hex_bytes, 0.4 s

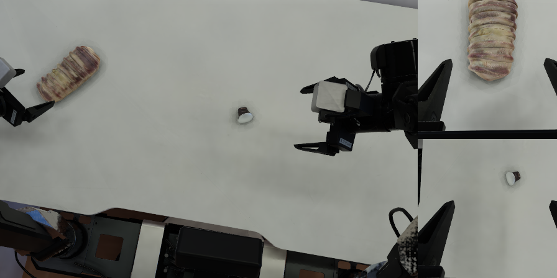R 164 701 184, -69 71 12, 17 -1 99, 96. L -361 834 282, 52 67 53, 72 0 -70, 96. Camera 914, 0 98 21, 100 0 0

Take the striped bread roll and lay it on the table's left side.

80080080080080080001381780B7B080080080000B
